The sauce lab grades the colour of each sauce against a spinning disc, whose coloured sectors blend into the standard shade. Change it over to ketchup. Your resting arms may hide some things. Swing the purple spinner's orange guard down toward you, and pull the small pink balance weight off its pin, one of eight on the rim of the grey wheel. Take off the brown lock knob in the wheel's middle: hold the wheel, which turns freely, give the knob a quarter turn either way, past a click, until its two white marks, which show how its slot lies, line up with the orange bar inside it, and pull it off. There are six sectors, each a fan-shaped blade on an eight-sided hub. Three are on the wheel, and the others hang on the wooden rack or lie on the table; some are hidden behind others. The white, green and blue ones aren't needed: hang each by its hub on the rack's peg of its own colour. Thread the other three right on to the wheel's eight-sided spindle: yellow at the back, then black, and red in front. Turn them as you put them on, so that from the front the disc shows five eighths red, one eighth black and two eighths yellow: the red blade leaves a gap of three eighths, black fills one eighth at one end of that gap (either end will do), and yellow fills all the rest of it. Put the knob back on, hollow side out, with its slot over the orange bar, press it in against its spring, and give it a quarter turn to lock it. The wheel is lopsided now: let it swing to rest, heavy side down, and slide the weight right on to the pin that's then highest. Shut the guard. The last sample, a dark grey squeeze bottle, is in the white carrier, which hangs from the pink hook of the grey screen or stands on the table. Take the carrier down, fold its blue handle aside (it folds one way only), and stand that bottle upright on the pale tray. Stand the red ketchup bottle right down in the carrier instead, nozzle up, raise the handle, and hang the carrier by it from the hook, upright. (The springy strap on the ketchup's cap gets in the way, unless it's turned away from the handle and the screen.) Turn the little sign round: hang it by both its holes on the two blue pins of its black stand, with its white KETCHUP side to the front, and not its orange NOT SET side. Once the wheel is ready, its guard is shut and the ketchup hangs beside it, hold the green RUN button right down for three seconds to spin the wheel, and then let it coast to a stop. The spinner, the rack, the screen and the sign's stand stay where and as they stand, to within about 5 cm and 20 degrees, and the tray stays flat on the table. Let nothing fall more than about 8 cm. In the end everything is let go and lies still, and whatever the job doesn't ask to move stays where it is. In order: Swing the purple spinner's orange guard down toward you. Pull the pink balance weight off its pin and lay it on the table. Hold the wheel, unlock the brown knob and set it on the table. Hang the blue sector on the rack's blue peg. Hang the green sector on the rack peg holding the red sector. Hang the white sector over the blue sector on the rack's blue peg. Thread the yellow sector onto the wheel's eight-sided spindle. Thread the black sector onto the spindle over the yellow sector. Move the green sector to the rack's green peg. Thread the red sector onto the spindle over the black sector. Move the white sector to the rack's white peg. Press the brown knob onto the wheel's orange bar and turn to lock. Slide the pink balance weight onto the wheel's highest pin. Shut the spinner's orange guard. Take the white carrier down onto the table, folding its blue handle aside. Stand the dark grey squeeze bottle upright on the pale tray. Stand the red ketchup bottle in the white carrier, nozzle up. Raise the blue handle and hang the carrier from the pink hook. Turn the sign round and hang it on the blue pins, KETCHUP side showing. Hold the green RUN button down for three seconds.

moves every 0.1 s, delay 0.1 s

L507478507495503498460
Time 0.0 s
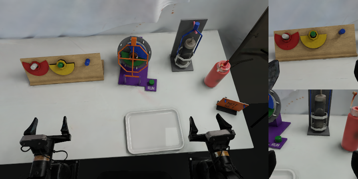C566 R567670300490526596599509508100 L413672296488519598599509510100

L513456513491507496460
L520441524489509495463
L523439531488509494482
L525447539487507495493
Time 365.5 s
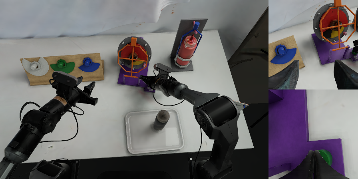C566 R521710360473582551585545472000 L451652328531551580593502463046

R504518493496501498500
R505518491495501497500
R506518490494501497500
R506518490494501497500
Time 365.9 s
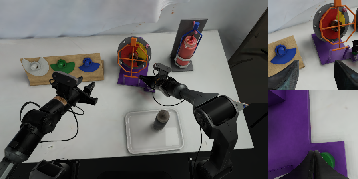C566 R520710360473581552584546473000 L451652328531551580593502463046

R506518490494500497500
R506517490494501497500
R506515491495501497500
R505515491495501497500
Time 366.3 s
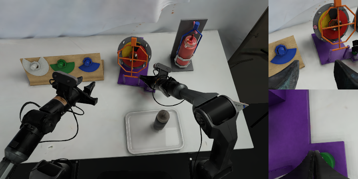C566 R520710360473581552585546473000 L451652328531551580593502463046

R505515491495500497500
R505515491495500497500
R505515491495500497500
R505514491495501498500
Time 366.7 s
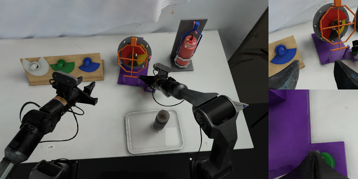C566 R520710360473581552585546473000 L451652328531551580593502463046

R505514491495501498500
R505514491495501498500
R505515491495501497500
R506515491495501497500
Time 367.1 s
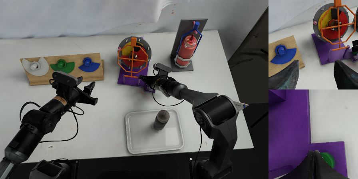C566 R520710360473581552585546473000 L451652328531551580593502463046

R506515491495501498500
R505515491495501498500
R505515491495500497500
R506515490495501497500
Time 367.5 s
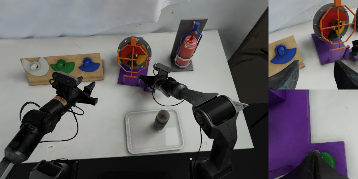C566 R520710360473581552585546473000 L451652328531551580593502463046

R506515490495501497500
R506515491495501497500
R506515490495500497500
R506515490495500497500
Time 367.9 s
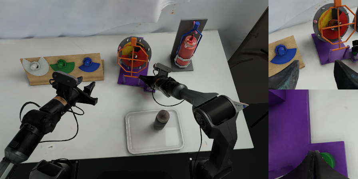C566 R520710360473581552584546473000 L451652328531551580593502463046

R506515491495500497500
R506515490494501498500
R506515490494501498500
R506515491495501497500
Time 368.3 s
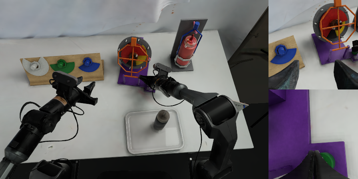C566 R520710360472581552585546473000 L451652328531551580593502463046

R506515491495501497500
R506515491495501497500
R506515491495501497500
R506515491495500497500
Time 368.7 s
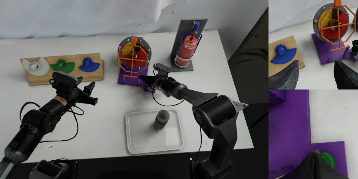C566 R520710360473581552584546472000 L451652328531551580593502463046

R505515491495500497500
R505515491495500497500
R506515491495501498500
R506514491495501498500
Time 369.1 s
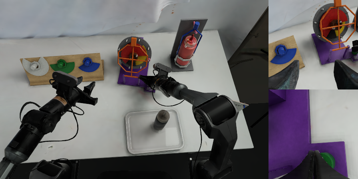C566 R520710360473581552585546473000 L451652328531551580593502463046

R506515491495501497500
R506515490494501497500
R506515490495501497500
R506515491495501497500
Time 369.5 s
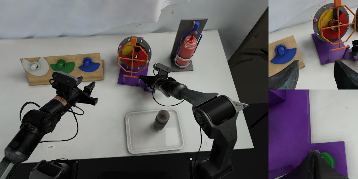C566 R520710360473581552585546473000 L451652328531551580593502463046

R505515491495501498500
R506515491495501498500
R506515491495500497500
R506515490495500497500
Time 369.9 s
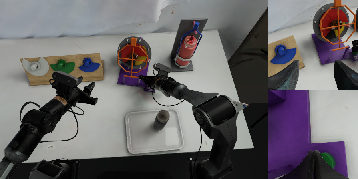C566 R520710360473581552585546473000 L451652328531551580593502463046

R506515490495501497500
R506515490495501497500
R506515490494501498500
R506515490494501497500
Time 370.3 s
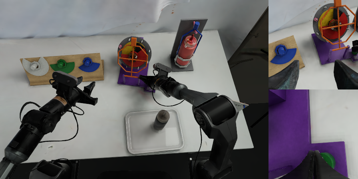C566 R520710360473581552585546473000 L451652328531551580593502463046

R506515490495500497500
R506515491495501497500
R506515491495500497500
R506515490495500497500
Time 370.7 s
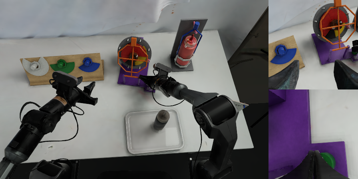C566 R520710360472581552584546473000 L451652328531551580593502463046

R506515491495500497500
R506515491495501497500
R506515491495501497500
R506498491495501498500
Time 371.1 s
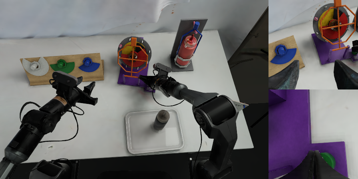C566 R520710360472581552585546473000 L451652328531551580593502463046

R506480491495501498500
R507467487495501497500
R508454485496501498500
R507443488
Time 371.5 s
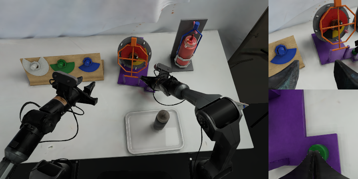C566 R524707355478587544587538468000 L451652328531551580593502463046

R504434491504500502500
R501448497505500503500
R499463502505500503500
R497475506505500503500
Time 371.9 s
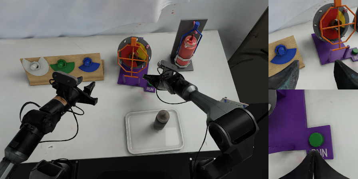C566 R525696351478587544587538468000 L451652328531551580593502463046

R497478506505500503500
R496478507505500503500
R496478507505500503500
R497482506504500502500
